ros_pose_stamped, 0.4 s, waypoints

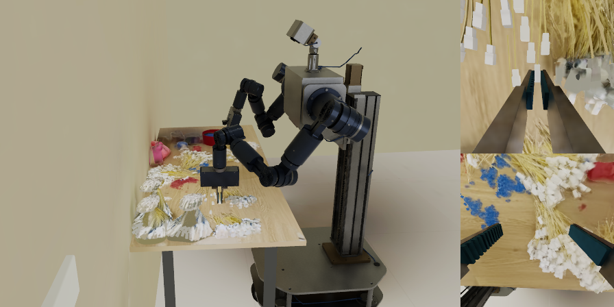R 315 -430 128, 31 1 -95, 0 -100 -1, 92. L 394 70 17, -1 -19 -98, -100 6 0, 9. Camera 522 1777 855, -10 -93 -34, -99 10 0
right_pose: {position: {x: 0.3148, y: -0.4304, z: 0.1279}, orientation: {x: -0.988, y: -0.002, z: -0.157, w: 0.004}}
right_gripper: {position: 0.0916}
left_pose: {position: {x: 0.3938, y: 0.0700, z: 0.0171}, orientation: {x: 0.683, y: -0.724, z: 0.066, w: 0.070}}
left_gripper: {position: 0.0089}

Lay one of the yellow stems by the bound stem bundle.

left_pose: {position: {x: 0.3932, y: 0.0707, z: 0.0320}, orientation: {x: 0.683, y: -0.724, z: 0.065, w: 0.070}}
left_gripper: {position: 0.0013}
